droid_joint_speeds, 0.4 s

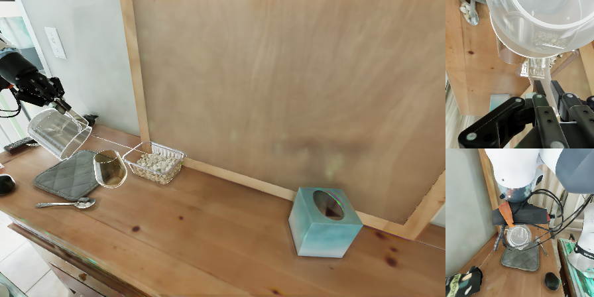R joints -2 -21 36 -136 -31 104 114, 405 97 239, 20 -66 -72, 95 31 -1, 14. Camera 75 -563 524, 75 33 -57, 44 -90 5

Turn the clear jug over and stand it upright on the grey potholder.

[-0.02, 0.77, 0.50, 0.29, -0.59, -0.87, 0.80, 1.00]
